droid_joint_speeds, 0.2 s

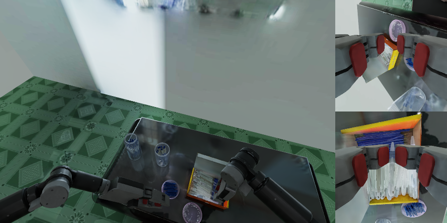R joints -87 103 -131 83 -8 -94 -22, 325 -259 40, 1 0 -100, -89 46 -1, 11. L joints -89 -73 146 -105 -42 51 135, 251 12 158, -3 -77 -64, 2 64 -77, 32. Torso joints 12. Base. Camera 81 0 927, 67 0 -74, 1 -100 1

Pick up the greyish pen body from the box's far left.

[0.00, 0.00, -0.05, -0.01, 0.01, 0.00, -0.06, 0.90, 0.00, 0.00, 0.00, 0.00, 0.00, 0.00, 0.00, 0.68, 0.000, 0.000, 0.000, 0.00]
